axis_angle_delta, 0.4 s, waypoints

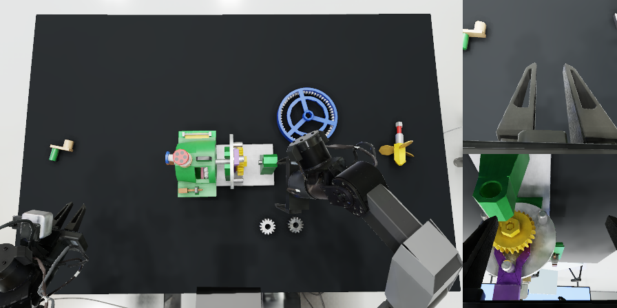R 353 -108 136, 4 37 -93, -100 2 -3, 92. L 297 340 191, 78 -12 -61, -15 -99 0, 21. Camera 325 3 853, 14 0 -99, 0 -100 0

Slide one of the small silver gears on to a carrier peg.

right position: -8.1 -2.8 -4.0; rotation: -1.00 0.08 -0.03 28.7
left position: 0.0 0.0 0.0; rotation: -0.85 -0.07 -0.52 0.1
